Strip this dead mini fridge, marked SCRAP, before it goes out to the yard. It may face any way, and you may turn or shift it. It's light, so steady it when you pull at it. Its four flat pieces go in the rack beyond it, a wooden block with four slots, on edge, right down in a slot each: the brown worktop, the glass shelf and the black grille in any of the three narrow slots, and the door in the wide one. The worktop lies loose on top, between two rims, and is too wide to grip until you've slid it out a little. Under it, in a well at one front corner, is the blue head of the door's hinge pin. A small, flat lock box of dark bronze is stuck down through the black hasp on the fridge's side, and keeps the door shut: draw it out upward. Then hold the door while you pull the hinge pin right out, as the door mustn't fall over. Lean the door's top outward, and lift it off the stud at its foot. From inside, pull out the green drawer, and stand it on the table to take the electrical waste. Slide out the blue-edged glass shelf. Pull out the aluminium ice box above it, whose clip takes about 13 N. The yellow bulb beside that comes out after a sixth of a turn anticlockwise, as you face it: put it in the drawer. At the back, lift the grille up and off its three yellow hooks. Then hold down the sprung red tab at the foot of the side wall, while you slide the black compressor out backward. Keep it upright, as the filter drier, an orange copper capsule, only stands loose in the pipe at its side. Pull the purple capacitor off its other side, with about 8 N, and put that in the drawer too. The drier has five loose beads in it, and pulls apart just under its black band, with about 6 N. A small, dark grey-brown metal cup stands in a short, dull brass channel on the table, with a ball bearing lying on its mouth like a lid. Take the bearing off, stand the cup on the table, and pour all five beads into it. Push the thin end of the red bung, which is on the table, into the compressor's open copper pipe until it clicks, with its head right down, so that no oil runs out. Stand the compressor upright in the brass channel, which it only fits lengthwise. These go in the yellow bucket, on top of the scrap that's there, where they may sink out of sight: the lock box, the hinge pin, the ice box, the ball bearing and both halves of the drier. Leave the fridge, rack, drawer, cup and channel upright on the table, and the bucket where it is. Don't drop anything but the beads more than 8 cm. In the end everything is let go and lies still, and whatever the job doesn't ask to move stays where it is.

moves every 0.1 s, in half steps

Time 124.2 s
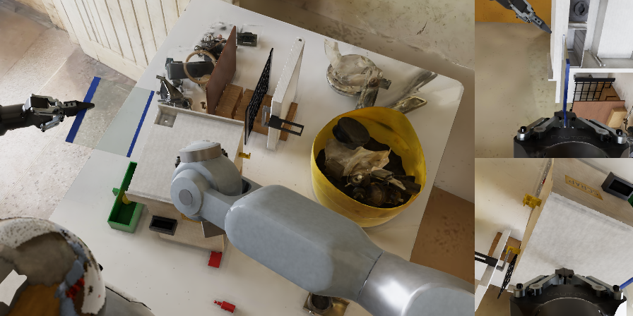C562 R487723367489580559402500482000e566643272 L432721400597509521490600501004e319677313

R505520488 L531404567511502515497
R503520489 L541414568511500519497
R503520489 L546430557510502517497e513504550
R505520488 L544446549509502516497e517506555
